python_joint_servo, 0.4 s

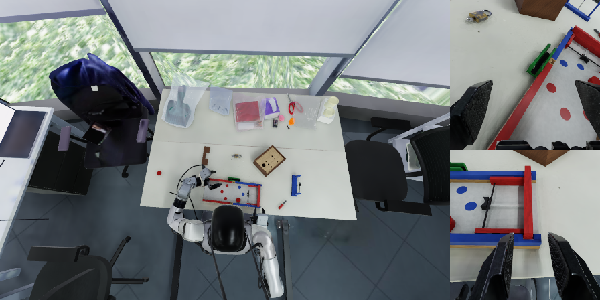R joints 69 -25 17 -44 9 -13 -13, 106 -174 44, 88 -6 -47, -6 -100 1, 33. L joints -18 41 -4 -18 -32 50 -52, 262 65 60, 29 -86 -42, -84 -44 32, 83. Camera 70 26 1122, 32 0 -95, 5 -100 1
right.servo_j([1.200, -0.438, 0.291, -0.768, 0.159, -0.227, -0.233])
right.gripper.move(0.033)
left.servo_j([-0.310, 0.707, -0.069, -0.308, -0.558, 0.865, -0.907])
left.gripper.move(0.083)

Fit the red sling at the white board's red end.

right.servo_j([1.175, -0.430, 0.301, -0.780, 0.165, -0.188, -0.242])
